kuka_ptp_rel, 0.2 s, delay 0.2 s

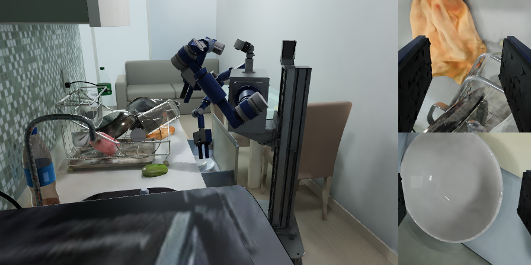R joints -33 42 -13 -92 95 43 -8, 251 -255 -237, -15 44 -88, 63 -64 -43, 64. L joints -51 98 -5 -89 -117 85 42, 321 15 216, 37 -10 -92, -57 76 -31, 38. Camera 37 1488 573, 13 -93 -34, -99 -14 0

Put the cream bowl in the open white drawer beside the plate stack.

R: PTP_REL {A1 0.03, A2 -0.13, A3 -0.05, A4 -0.14, A5 0.09, A6 -0.07, A7 -0.08}
R: GRIP(69.1)
L: GRIP(37.6)
